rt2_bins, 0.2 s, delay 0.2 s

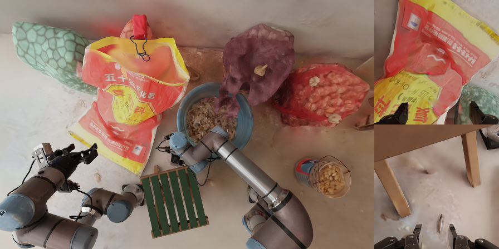R 289 122 140, -31 7 -95, 22 98 0, 41. L 374 486 438, 48 -1 -88, 2 100 0, 87. Camera 420 72 1095, 5 -2 -100, -2 -100 1

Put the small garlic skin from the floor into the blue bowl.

0 119 125 117 123 143 132 137 128 128 128 128 128 128 1
